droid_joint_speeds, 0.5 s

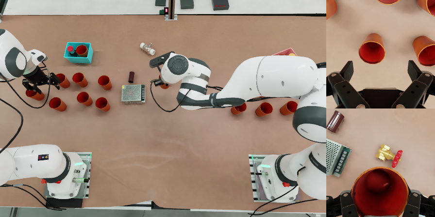R joints 47 25 9 -109 -27 148 50, 422 33 158, 32 13 -94, 42 -91 2, 66. L joints 9 -11 6 -149 2 127 -3, 361 618 162, -18 -4 -98, 27 -96 -1, 89. Camera -39 29 1061, 32 2 -95, 1 -100 -1

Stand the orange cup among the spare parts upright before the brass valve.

[0.21, 0.11, -0.10, -0.09, -0.23, 0.14, 0.39, 0.69, 0.03, 0.14, 0.05, -0.15, 0.01, 0.28, 0.05, 0.00]
